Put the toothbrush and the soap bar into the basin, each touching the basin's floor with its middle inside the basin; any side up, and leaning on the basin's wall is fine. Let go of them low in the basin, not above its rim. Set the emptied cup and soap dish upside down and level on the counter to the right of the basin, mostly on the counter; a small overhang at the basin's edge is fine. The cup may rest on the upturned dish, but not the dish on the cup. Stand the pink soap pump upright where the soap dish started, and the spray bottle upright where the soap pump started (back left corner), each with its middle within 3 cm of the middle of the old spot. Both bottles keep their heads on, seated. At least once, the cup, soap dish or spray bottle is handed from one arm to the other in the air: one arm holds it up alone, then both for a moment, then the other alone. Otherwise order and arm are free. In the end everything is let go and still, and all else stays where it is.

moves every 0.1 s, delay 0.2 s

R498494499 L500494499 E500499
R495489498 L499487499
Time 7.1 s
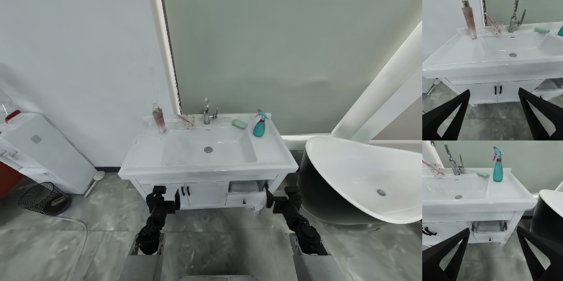C545 R575658324499536593600499502089e571647165 L449659323499538593600503500089e456648164 E500544

R491477496498500500500 L499474497499500500500
R488467494 L497464495
R486458494499500500500 L497455495500500501500
R486458494 L497454495499500501500
R486456495499500501500e500504510 L498454495
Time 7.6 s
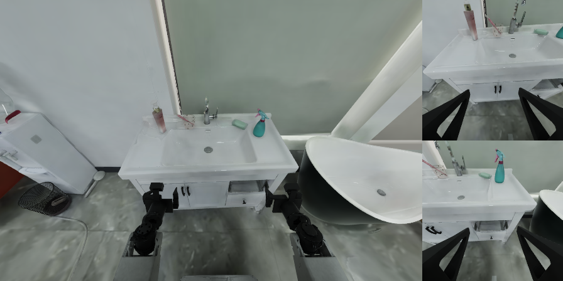C545 R571649322499539592600498502089e569648165 L449650321498541591600502501089e456648165 E500544

R486456495498500501500e501506513 L497452496500501500500
R485456495 L498453495
R485455495500499500500 L497452495500500501500
R485456494498499500500 L498452495499500500500e448489514
R488459493497500499500 L498451496499500500500e371469523
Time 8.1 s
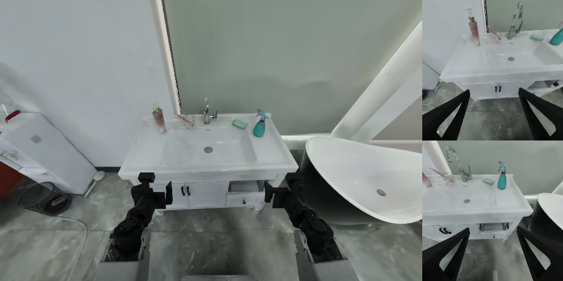C545 R564630319499542591600499502089e568649169 L447632317499544590600502500089e454649168 E500544

R492470497498499500500e616488541 L497466496e373467518
R494468496492499498500e649484576 L497463494492501502500e349459541
R491462495489498499500e638472582 L499456492487501501500e345442556
R491467494487498497500e612463569 L499460493488501502500e355427547
R495466492486496498500e598453559 L499457492481501502500e365419561
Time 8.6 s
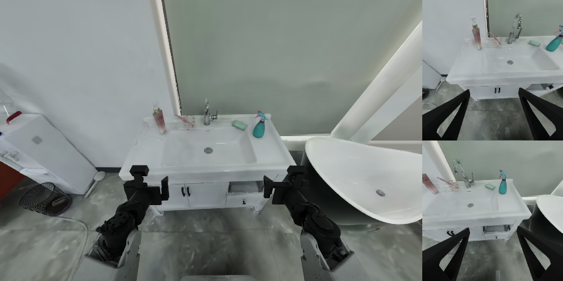C545 R558621316500542591600502499089e581653176 L446623316500545589600500500089e430650174 E500544

R497477492486497497500e574452542 L499471491482501503500e375412549
R499488494487498495500e550455527 L498483492484501504500e387409537
R500493496489500495500e527460513 L496494492486501504500e400409526
R500484499494497499500 L495494491480501504500e423424534
R500485500495499501500 L494500492483500503500e433425527
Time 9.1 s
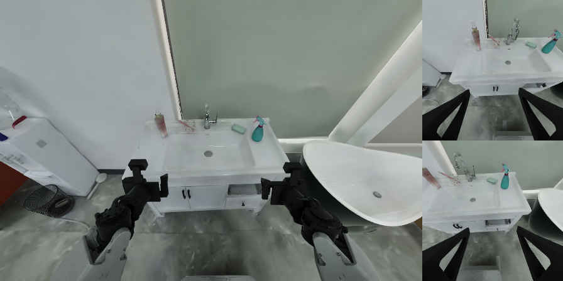C545 R560617317498555584600501501089e610644194 L450614319501551586600498500089e410636185 E500544

R501488500496500499500 L494501496488500503500e445428518
R500492500494502498500 L493503498493499503500e458434508
R499491499494499501500 L495498499491500502500e474447512
R499489500495500501500 L495493499493500502500
R500490500494501498500 L498486504
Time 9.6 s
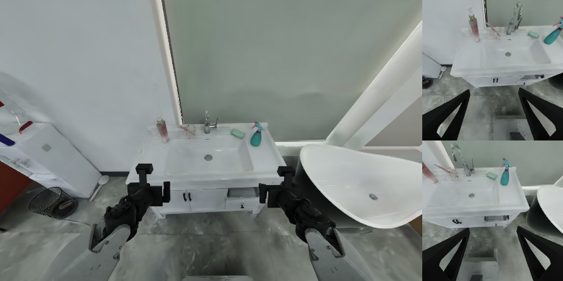C546 R560630316499562579600500502089e612646192 L451630314501565576600499500089e390627189 E500544

R501489500495499500500 L499484503496499500500e492462509
R500490499494499501500 L500490500495500500500e489459509
R501490500494502498500 L496485505
R501492500495501499500 L494486505499499502500
R498492499494500500500 L499492500
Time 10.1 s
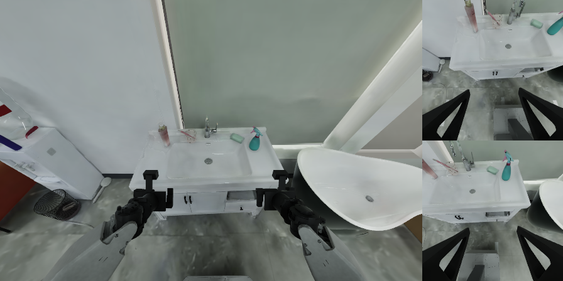C545 R558634317499568573600501500089e609641192 L448635317501571570600499499089e383618195 E500544

R499490500494500500500 L501490501497500499500e498466502
R501491500496500499500 L498489503e496474503
R500493500 L497490503
R499497500 L499494503
L500496503
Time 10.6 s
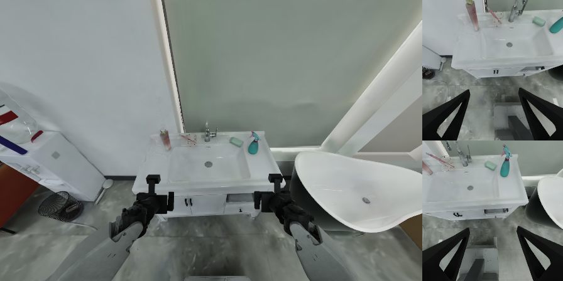C545 R559645315500572569600500500089e609644190 L449647313500575567600499500089e383619191 E500544

L499497503
L500497502
L500498501
L499498501
hold
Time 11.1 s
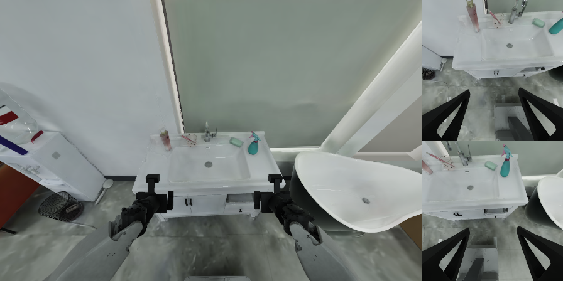C545 R559647314500573569600500500089e609645188 L449647313501574567600499500089e383620191 E500544

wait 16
R500499500500500500500 B505499500
B510498500
B514497501
B518496501
B519495501
B519494501
B520494501
B520494502
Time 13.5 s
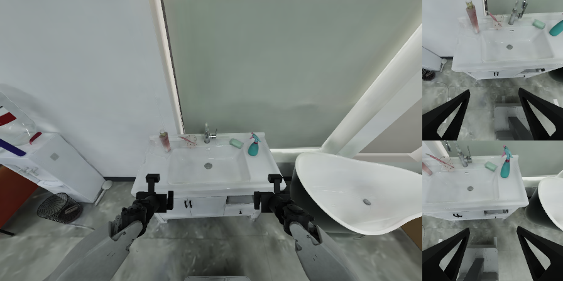C544 R558646321500573569600500500089e608644195 L448647320501574567600500500089e382619198 E500544

B520494502
B520495502
B519495502
B519495502
B519494501
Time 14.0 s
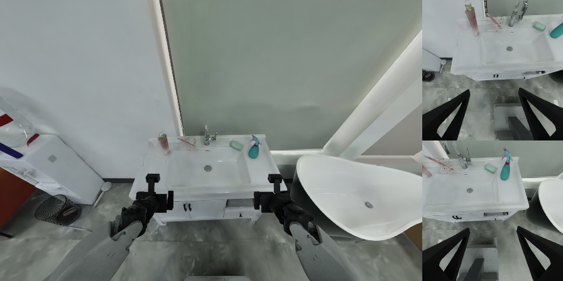C545 R560646319500573569600500501089e611644194 L450646317500574567600499501089e385619195 E500544

B519494501
B520494501
B520494502
B520495502
B520495502
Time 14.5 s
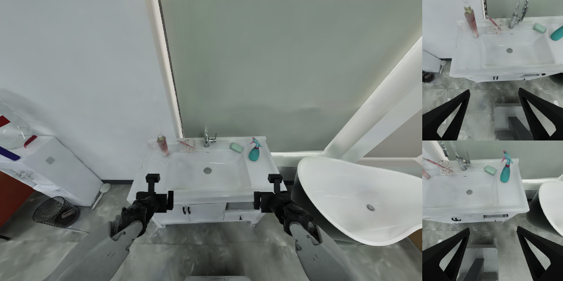C545 R562645319500573569600500500089e612643193 L452645319501574567600499499089e385618197 E500544

B519495502
B519494502
B519494501
B519494501
B520494502
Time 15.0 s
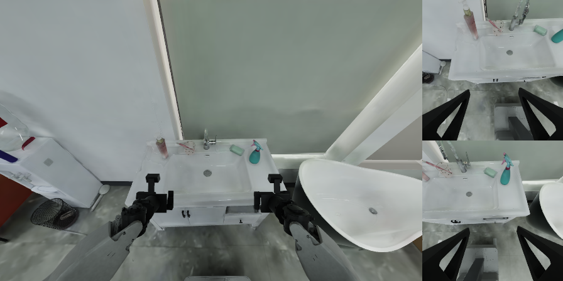C545 R557648317500573569600500500089e607646192 L447648317500574567600499500089e381621194 E500544

B520494502
B520494502
B520494501
B519495501
B519495501
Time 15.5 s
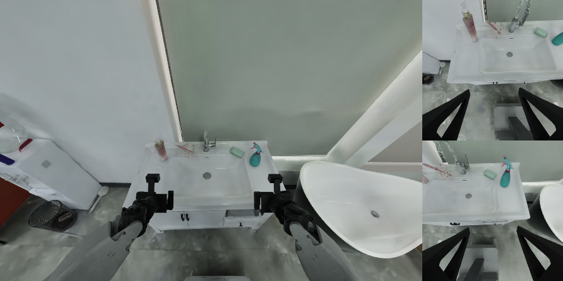C545 R559649316499573569600500502089e610647191 L448649314500574567600499501089e384622191 E500544

B519495502
B519494502
B520494502
B520494502
B520494502
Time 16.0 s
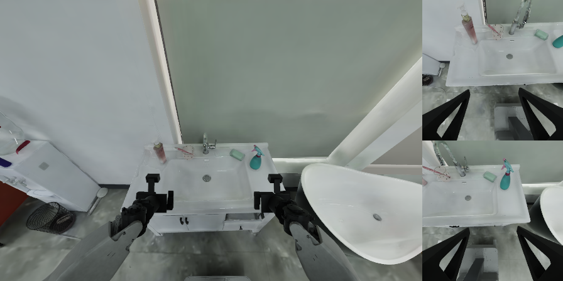C545 R557647318500573569600500500089e607645192 L446647317501574567600499500089e381620195 E500544

B520495501
B519495501
B519495501
B519494502
B520494502
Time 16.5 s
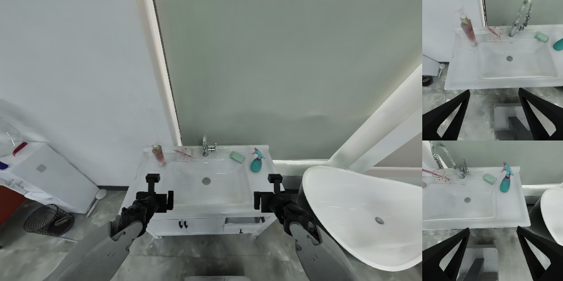C545 R559649317500573569600500500089e609647191 L449649316501574567600499500089e383622194 E500544

B520494502
B520494502
B520494502
B519494502
B519494501
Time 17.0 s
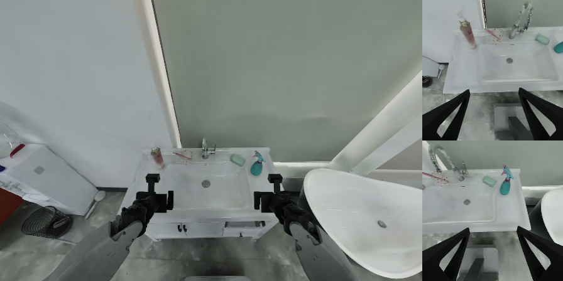C545 R556649317500573569600500500089e607647191 L446650316501574567600499500089e380622194 E500544

B519495501
B519495502
B520495502
B520494502
B520494501
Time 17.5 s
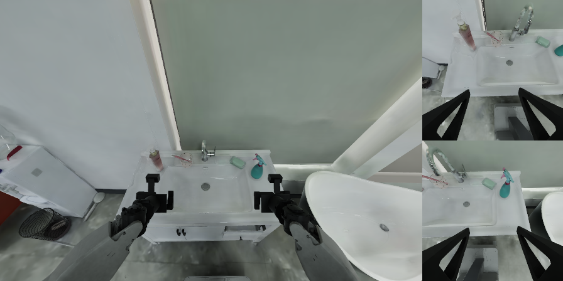C545 R560649318500573569600500501089e610647193 L449649317500574567600499500089e384622195 E500544

B520494501
B519494502
B519494502
B519495502
B519495502
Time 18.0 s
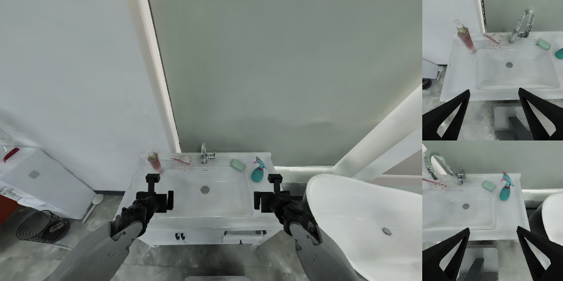C545 R559648315500573569600500500089e609646190 L449648315501574567600499499089e383621193 E500544

B520495501
B520494501
B520494502
B520494502
B519494502
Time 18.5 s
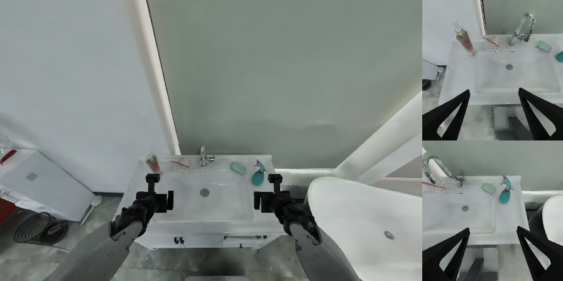C545 R560647317499573569600500501089e612645192 L450648315500574567600499501089e386620192 E500544

B519494501
B519494501
B519495502
B520495502
B520495502
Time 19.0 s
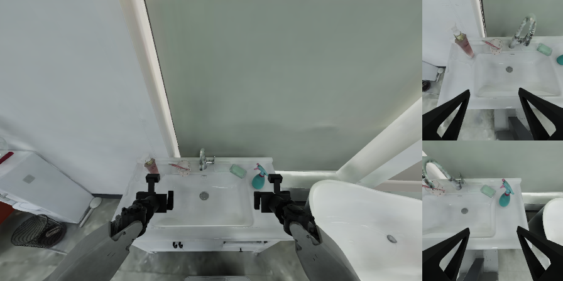C545 R559649317499573569600500501089e611647192 L449649315500574567600499501089e385622192 E500544

B520494501
B520494501
B519494501
B519494502
B519494502
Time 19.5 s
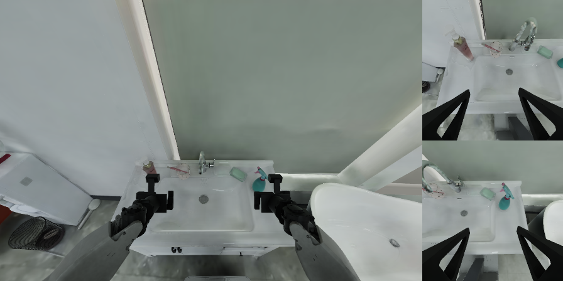C545 R557647319500573569600500500089e607645194 L446647318500574567600499500089e381620196 E500544

B519494502
B520494502
B520495502
B520495501
B520495501
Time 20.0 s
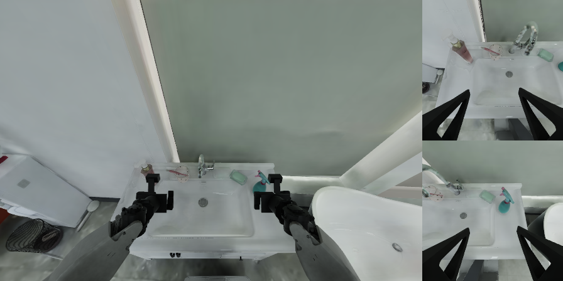C545 R560647317500573569600500500089e609645191 L449647316501574567600499500089e383620194 E500544

B519494502
B519494502
B519494502
B515495501
B510496500
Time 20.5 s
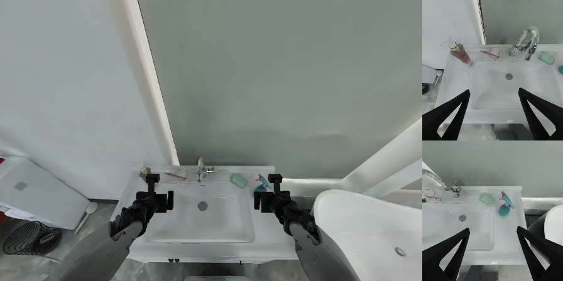C546 R557648317499573569600500502089e609646192 L447648315500574567600499501089e383621191 E500544

B505497500
hold
hold
hold
R500501505499498500470 L499500503500502501460
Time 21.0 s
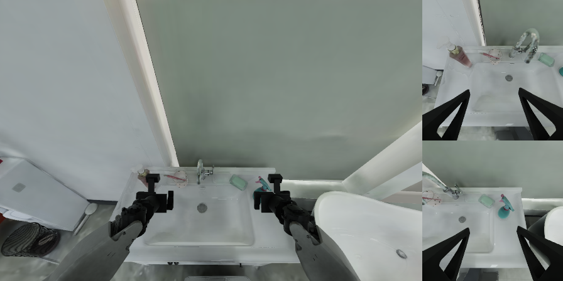C545 R560648316500573569600500500089e610646191 L450648316501574567600499499089e383621195 E500544

R500504509499496499470 L499502506499504501460
R502508521498493498484 L495505513497507503466
R502511528497490497500 L493507518496510504487e477476528
R504511534497488496500e549475554 L491507522496512504500e471468535
R507510537497488495500e548471556 L488505525496513505500
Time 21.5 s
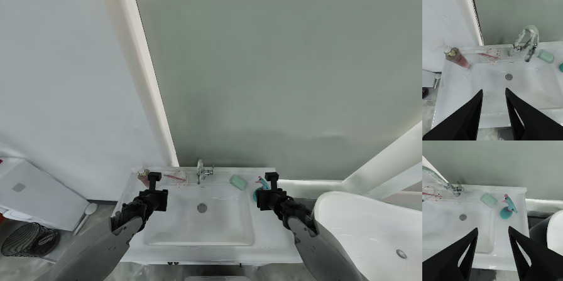C545 R559652320495575565600500508058e617643198 L450651319505576565600500492040e381619199 E500544

R507509535497489496500e539471550 L486503524497510506500
R507511538497489496500e534470551 L489503523498510505500e483473532
R506511540497488496500e530468552 L494507521496512504500e482469534
R506510539497488497500e526468550 L490506522496513504500e484469533
R506512541497487496500e522467552 L484502531497513506500e489475534
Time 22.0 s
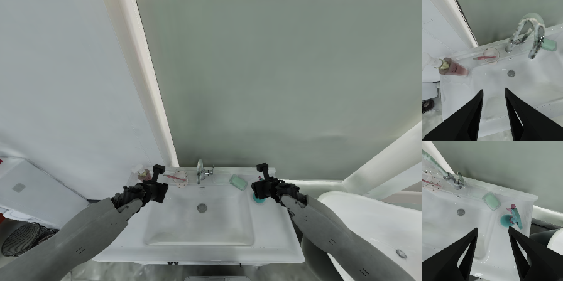C545 R558660334486580558596497528058e634633220 L448656328514581557596504471039e372608213 E500544

R506516544496485496500e518465555 L484503533496514506500e492478535
R505515542496486496500e514466553 L487505529496514505500e495482533
R503519543496484496500e510466556 L487507531495515506500e497483535
R501523545495483495500e505465560 L485507534495516506500e499484538
R501523543495484495500e502465558 L485505533495516506500e500484537
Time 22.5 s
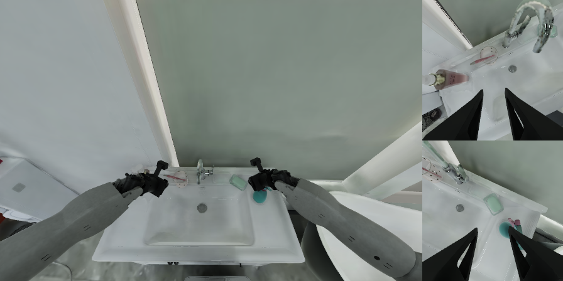C545 R557667345478584549589497545058e641623237 L445661336520585549588506454039e368600225 E500544

R497527543495482495500e497466560 L484507535494517506500e502485540
R494532543495480495500e491467563 L483508538494518507500e504485543
R494532541495481495500e488469560 L484508537494518507500e506486542
R492536540494480495500e482471561 L484509538493519507500e508486545
R487539538494479495500e475474562 L485510540493520507500e511487548
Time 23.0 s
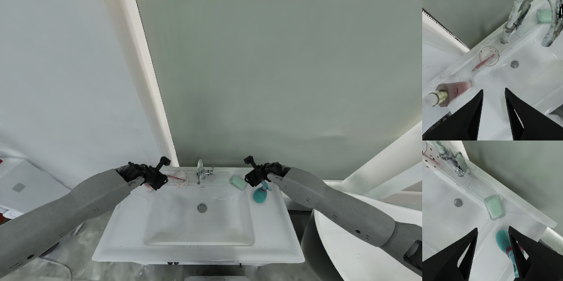C545 R556677354473588540580497560058e641615252 L442665344523589540578507438039e369597235 E500544

R487537536495480495500e472477559 L486509539493520507500e512487548
R488539533495481495500e468482553 L486512540492522508500e515488552
R489539530496484495500e467488546 L486515540492524508500e519489554
R492527525498489496500e473491534 L489512535493521507500e517490547
R492516517501495499500 L491514531493521507500e519492546
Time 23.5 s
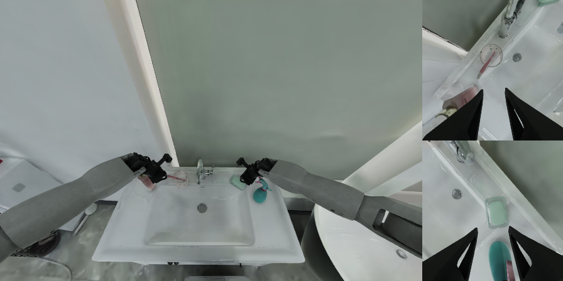C545 R552691361470591527566500575058e635610267 L439670352525592529566506425039e371594246 E500544

R493511509 L494514527494519507500e519494541
R498516503 L497513523495516506500e518496535
R500514499 L501504518498510503500e513497523
R498510497 L504501511499506501500
R498507499e496497505 L504503505499505501500
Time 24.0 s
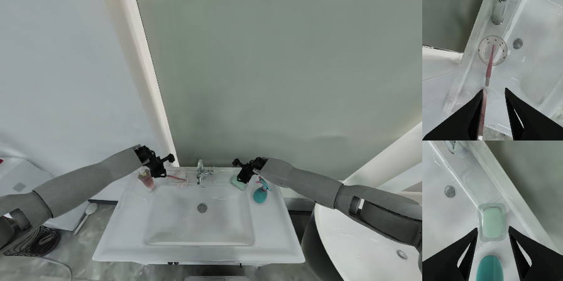C545 R549703369470592523558499581058e626609277 L436679360522597513543502410039e378593261 E500544

R497506500e496496506 L500508502499504502500
R498503501 L502507502499504501500
R498499505 L504506501498504501500
R499498504 L503505502499504501500
R499498502 L504503503499504501500
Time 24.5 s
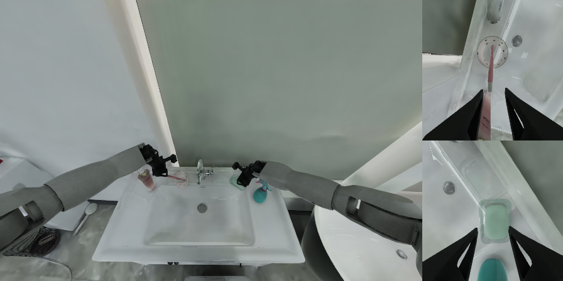C545 R549709367470593521558500582058e625610277 L437683362521597508534500406039e381593266 E500544

R498498501 L502502502499503501500
R498498501 L502501502
R499498501 L502499501
R498498501e499495504
R499498501e499495504
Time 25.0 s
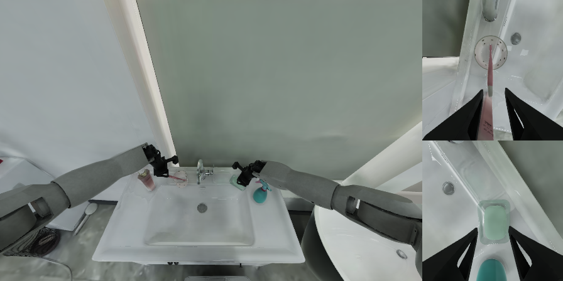C545 R549709367470593522558500582058e625610278 L438685363520598505529499404039e383594268 E500544

R499497502
R500498501
hold
hold
hold
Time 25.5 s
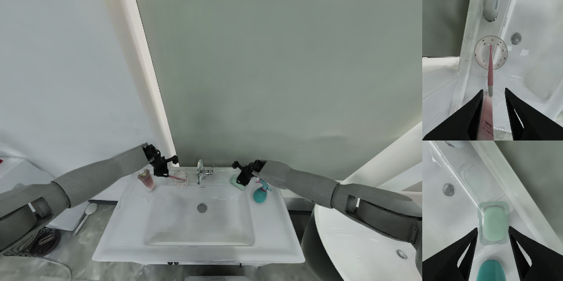C545 R549708368469592522558500581058e625609278 L438685363520598506529500404039e383594268 E500544

hold
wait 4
R500501500498500498500 L500504502
R500502500497500496500 L500509503
R500505501496499494500 L501516505500499500500
R498506501495499492500 L501520505
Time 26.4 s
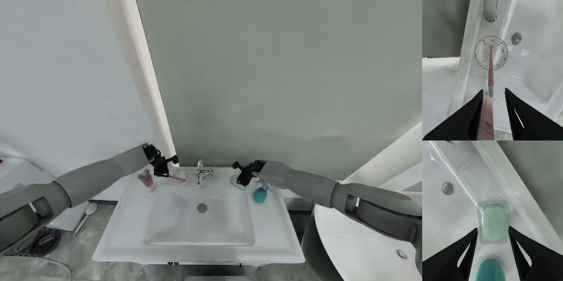C545 R550709368471593521558499581058e624609279 L438685364520598506529500404039e384594269 E500544

R499508502493499490500 L502521503
R499509503493499489500 L503518501
R498507505495500491500 L502515501
R496505503496500494500 L502513501
R498503501497499497500 L501509500
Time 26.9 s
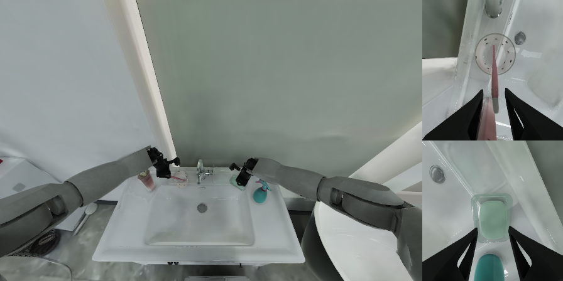C545 R551714368486599510557499582058e616608285 L439693366520598506530500404039e388598271 E500544

R500504501 L501508499
R502505502500500498500 L501507499
R502506501 L500508500
R500507499 L500505499
R498507498 L500503499
